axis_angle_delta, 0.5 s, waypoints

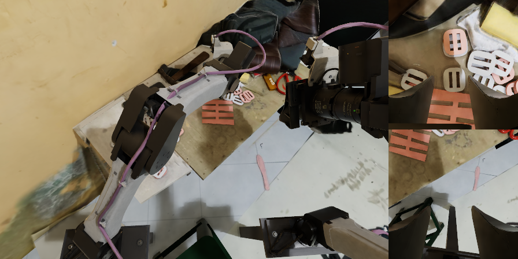R 268 -219 200, 62 10 -78, 18 -98 1, 61. L 481 -60 46, 72 4 -69, 4 -100 -1, 51. Camera 25 56 619, 44 -5 -89, -5 -100 3

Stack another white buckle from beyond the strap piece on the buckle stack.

right position: 0.0 0.0 -0.1; rotation: 0.55 -0.83 -0.05 0.2; gripper: 6.1
left position: 0.1 -0.4 -0.8; rotation: -0.75 -0.27 0.61 1.0; gripper: 5.1
